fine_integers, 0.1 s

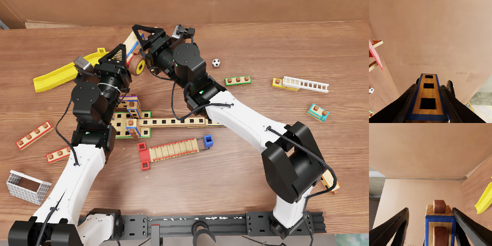R 466 143 318, 70 71 2, 2 1 -100, 53. L 426 184 308, 97 -25 0, 0 1 100, 31. Camera 27 32 872, 34 0 -94, -2 -100 -1
46637,14263,31752,-14694,5958,-6221,5265,42620,18408,30757,13173,10224,10117,3121

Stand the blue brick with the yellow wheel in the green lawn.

45280,12377,30965,-14840,6035,-6167,5356,42550,18521,30876,13148,10215,10136,0
